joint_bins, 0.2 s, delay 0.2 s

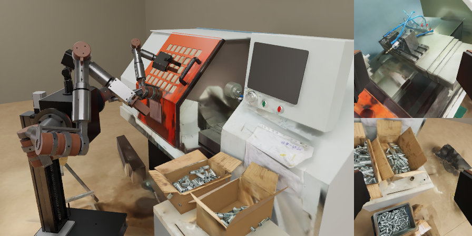R joints 15 40 61 -107 65 130 15, 595 -426 497, 79 0 -62, 29 -88 37, 72. L joints -18 108 60 108 -129 122 64, 589 410 505, 93 0 -36, -13 -94 -32, 72. Torso joints 495. Base. Head 16 28. Camera 853 -1391 832, -14 93 -34, 99 15 0

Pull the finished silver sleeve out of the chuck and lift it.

128 128 128 128 128 128 128 254 128 128 128 128 128 128 128 254 128 136 128 127 128 128
